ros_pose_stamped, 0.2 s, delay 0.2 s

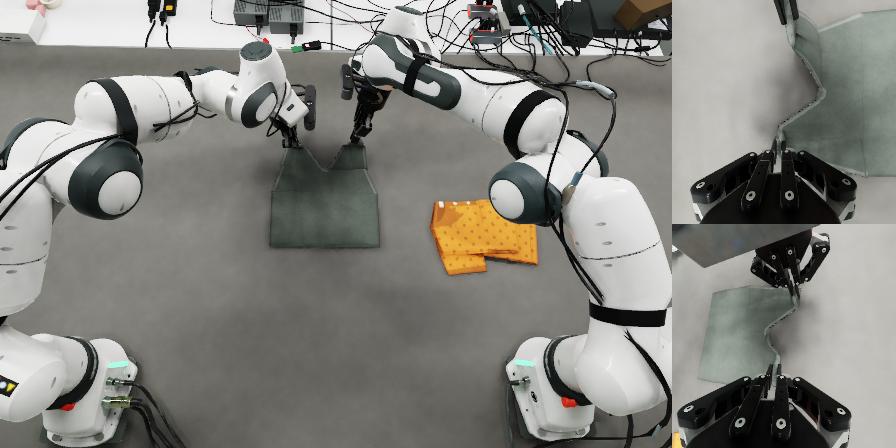R 610 -81 74, -33 28 -90, 94 2 -34, 11. L 627 93 21, -1 -17 -99, -100 0 1, 11. Camera -49 4 1023, 39 -3 -92, -1 -100 3
right_pose: {position: {x: 0.6103, y: -0.0809, z: 0.0745}, orientation: {x: -0.699, y: -0.680, z: 0.021, w: 0.220}}
right_gripper: {position: 0.0108}
left_pose: {position: {x: 0.6265, y: 0.0927, z: 0.0208}, orientation: {x: 0.705, y: -0.704, z: 0.057, w: 0.063}}
left_gripper: {position: 0.0107}

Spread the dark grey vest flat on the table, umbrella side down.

right_pose: {position: {x: 0.6110, y: -0.0807, z: 0.0743}, orientation: {x: -0.704, y: -0.676, z: 0.022, w: 0.218}}
right_gripper: {position: 0.0000}
left_pose: {position: {x: 0.6287, y: 0.0923, z: 0.0198}, orientation: {x: 0.703, y: -0.706, z: 0.060, w: 0.061}}
left_gripper: {position: 0.0000}
